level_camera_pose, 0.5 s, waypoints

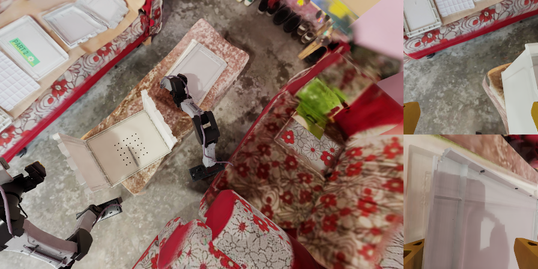R 60 1124 529, -3 64 77, 31 -72 62, 67. L -487 787 -3, -32 75 57, 87 0 49, 94. Camera 1180, 18 97 18, 98 -18 0
R515781382497564577531428562067 L378697249468575557587500549094

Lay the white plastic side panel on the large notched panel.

R511780377488573567543443570067
